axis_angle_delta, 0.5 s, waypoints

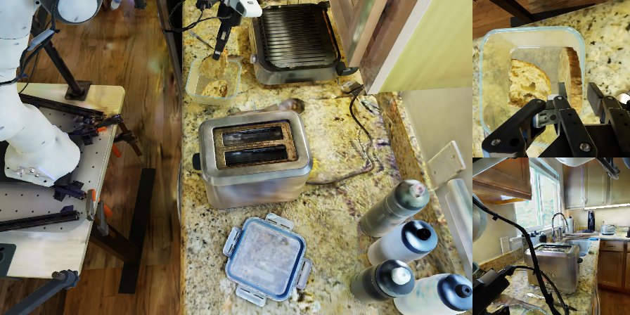R 485 327 86, -33 -28 -90, 6 95 -32, 31. Camera 578 -461 883, -2 46 -89, 100 3 -1

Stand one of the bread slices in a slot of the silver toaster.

position: -0.2 -0.5 0.0; rotation: 0.66 -0.46 0.59 1.7; gripper: 0.8
